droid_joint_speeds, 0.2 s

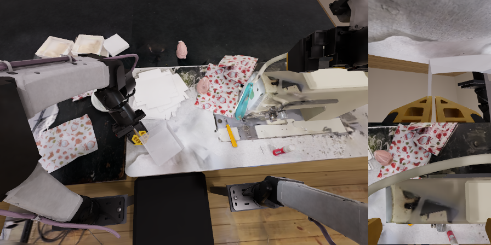R joints -13 78 98 -84 -6 -10, 277 -314 321, 47 0 -88, -1 -100 -1, 94. L joints -20 110 72 -80 33 -42, 197 103 86, -55 -38 -75, 53 -85 4, 2. Camera 53 3 568, 38 -7 -92, -8 -100 4

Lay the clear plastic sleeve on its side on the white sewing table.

[0.00, 0.00, 0.00, 0.00, 0.00, 0.00, 0.00, 0.02, 0.05, -0.08, 0.11, 0.03, -0.02, 1.00]
